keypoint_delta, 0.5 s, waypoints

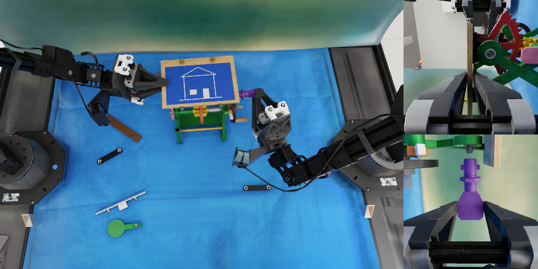R 136 609 331, -35 0 94, 0 -100 0, 31. L -92 586 352, 98 -3 -18, 3 100 0, 6. Camera 771, 0 93 36, 100 0 0

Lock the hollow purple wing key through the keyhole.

R495500500502487501503513502 L500499500499496502500508502
